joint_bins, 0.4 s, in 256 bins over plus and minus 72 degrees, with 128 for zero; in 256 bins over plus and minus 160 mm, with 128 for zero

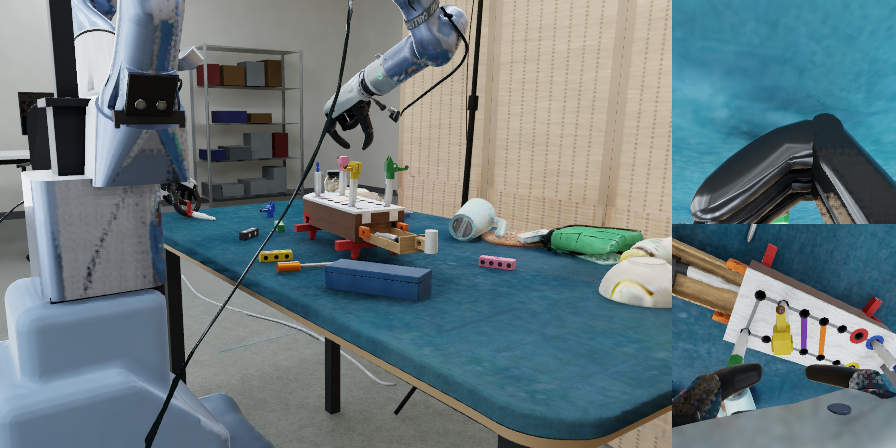R joints 85 -73 -27 -56 -116 82 8, 409 -48 212, 21 13 -97, -32 95 6, 34, tips -7 94 119, -23 119 144, -25 79 89, -39 79 74, -58 82 68. L joints -13 -82 17 -48 67 61 -40, 282 558 7, 24 -52 -82, 90 43 0, 19, tips 2 98 118, 24 114 143, 24 77 86, 39 75 74, 56 75 66. Camera -234 -966 266, 54 82 -18, 84 -55 0

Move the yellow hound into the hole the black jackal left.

127 125 128 129 129 126 125 100 128 128 128 128 128 128 128 128 128 128 128 128 128 128 128 128 128 128 128 128 128 128 0 128 128 128 128 128 128 128 128 128 128 128 128 128 128 128
